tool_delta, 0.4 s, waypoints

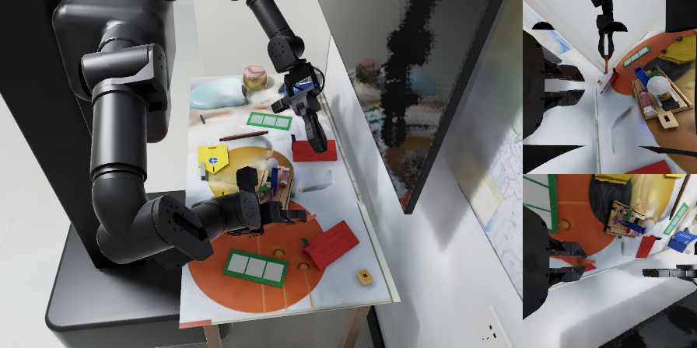R 105 887 699, 63 64 44, 77 -61 -20, 22. L 184 834 935, 28 53 -80, 61 55 57, 21. Camera 1032, 0 71 70, 100 0 0

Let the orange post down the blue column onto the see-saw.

R567494500523495456478 L500500500500500500501
